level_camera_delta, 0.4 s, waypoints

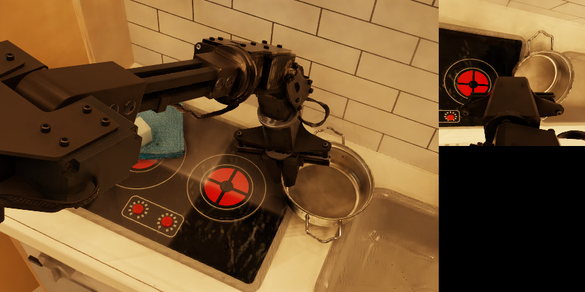R 71 510 346, 17 99 -3, 94 -17 -29, 6. Camera 553, 0 80 60, 100 0 0

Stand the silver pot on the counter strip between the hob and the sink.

R499513500498500501494
